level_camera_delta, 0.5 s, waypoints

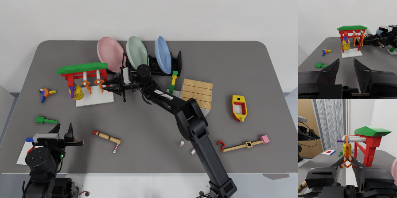R -188 733 433, -99 1 -15, -15 1 99, 21. L -310 691 232, -1 34 94, 100 0 1, 39. Camera 880, 1 89 45, 100 -1 0

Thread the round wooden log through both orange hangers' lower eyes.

R522492503502500501501 L500500500500500500501
